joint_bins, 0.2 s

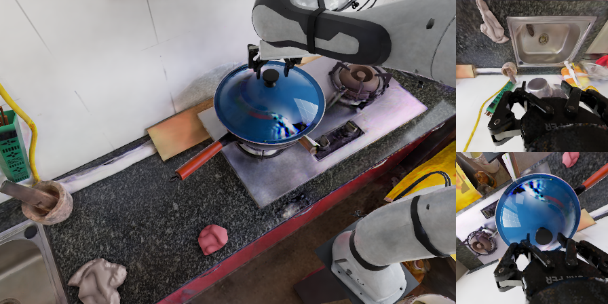R joints -9 -13 10 -122 2 109 23, 488 -434 360, -1 0 -100, 43 90 -1, 73. L joints 0 -63 11 -159 7 125 3, 349 511 412, 48 0 -88, 0 100 0, 88. Camera 51 -23 971, 42 -26 -87, -53 -85 0

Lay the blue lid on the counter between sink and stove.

128 129 128 125 128 132 128 199 128 128 128 128 128 128 128 255
